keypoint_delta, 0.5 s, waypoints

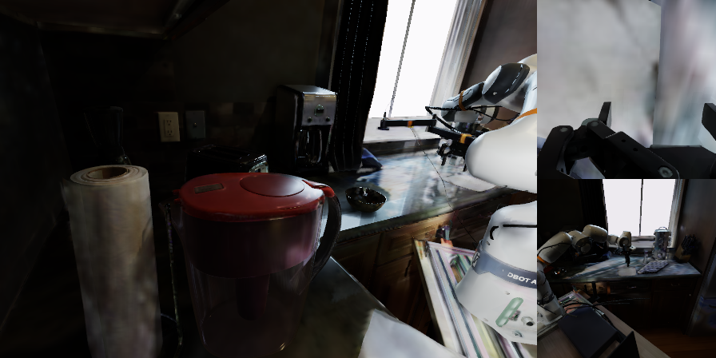R 876 365 1136, 0 100 0, -54 0 84, 88. Camera 403, 2 37 93, 100 -4 0

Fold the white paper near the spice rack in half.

R498517499476499537524499463
